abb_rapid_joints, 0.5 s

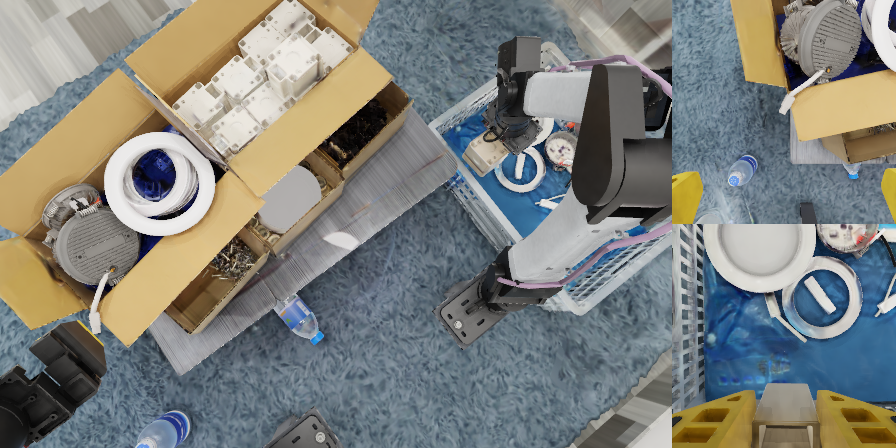R joints -39 107 46 -19 18 47, 205 -466 211, -7 -35 -93, -100 -2 8, 32. L joints 12 77 99 -84 5 12, 276 275 560, 47 1 -88, -1 -100 -2, 94. Camera 148 -3 996, 15 -11 -98, -61 -79 0
T_ROB_R: MoveAbsJ [-39.2,106.8,45.9,-18.8,18.4,47.2], vmax, fine, tool0;
T_ROB_R: g_MoveTo 32.1;
T_ROB_L: MoveAbsJ [12.2,77.4,98.5,-83.7,4.9,11.5], vmax, fine, tool0;
T_ROB_L: g_MoveTo 94.4;

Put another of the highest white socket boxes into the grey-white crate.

T_ROB_R: MoveAbsJ [-39.5,126.7,44.8,7.6,20.1,49.1], vmax, fine, tool0;
T_ROB_R: g_MoveTo 0.0;
